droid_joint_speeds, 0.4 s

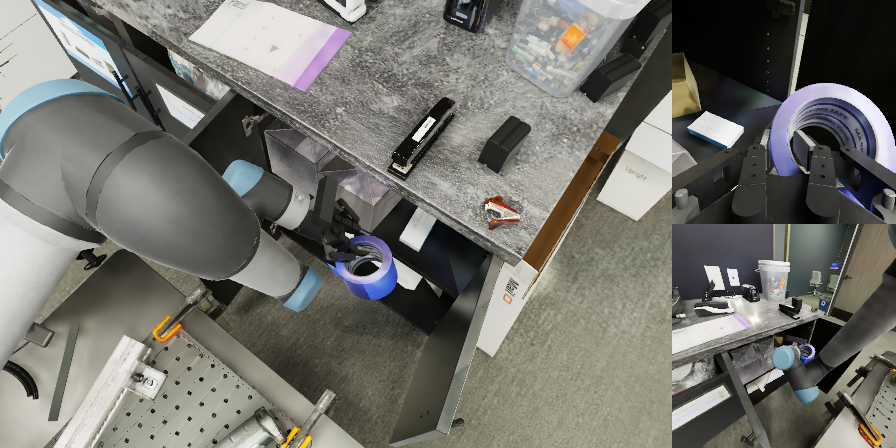R joints -178 -20 96 -195 -137 47, 662 -26 -182, 35 -72 -59, -87 -49 8, 23. Camera 319 -217 713, 35 26 -90, 60 -80 0

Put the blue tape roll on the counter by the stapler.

[0.05, -0.09, 0.15, 0.00, -0.09, 0.12, 1.00]
